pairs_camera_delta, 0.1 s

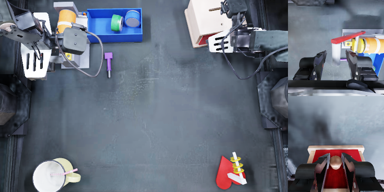R 249 -179 735, -8 -24 97, -98 18 -4, 22. L -243 -96 592, -1 17 98, -3 -98 17, 45. Camera 744, 0 -18 -98

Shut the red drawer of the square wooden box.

R: position x=+0 y=-3 z=+0 rotation rx=+0.1 ry=-0.2 rz=-0.4 grip=-22 | L: position x=+0 y=+0 z=+0 rotation rx=+0.0 ry=+0.0 rz=-0.1 grip=+1
